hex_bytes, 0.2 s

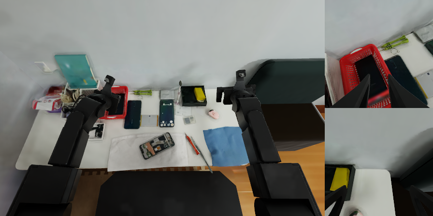R 303 511 399, 10 52 85, 99 -15 -2, 99. L -207 526 367, 18 66 73, 92 15 -36, 28. Base. Camera 669, 0 86 50, 100 0 0

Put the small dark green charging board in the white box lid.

8008008008008008000247808F17CB6B578092CB58800800800
